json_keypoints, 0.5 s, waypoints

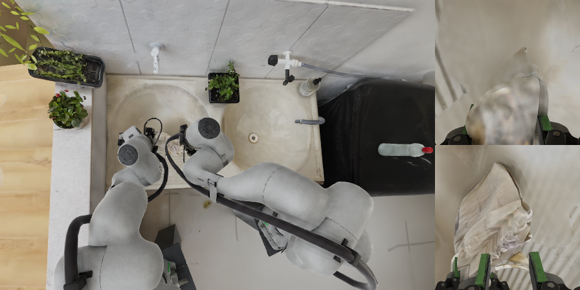R 481 -12 136, 7 18 -98, -100 1 -7, 40. L 560 110 23, 22 -23 -95, 86 -41 30, 54. Camera 351 62 1170, 7 -20 -98, -37 -92 16
{"right": {"points": [472.4, -33.5, 254.0, 510.7, -12.0, 138.4, 451.2, -11.3, 134.2]}, "left": {"points": [533.2, 138.1, 137.0, 591.6, 95.2, 34.4, 528.0, 125.1, 12.2]}}

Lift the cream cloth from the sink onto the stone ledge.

{"right": {"points": [400.2, -76.5, 307.3, 461.5, -43.5, 204.9, 408.7, -64.5, 184.4]}, "left": {"points": [512.8, 150.2, 239.5, 551.8, 126.4, 127.1, 519.9, 138.9, 118.9]}}
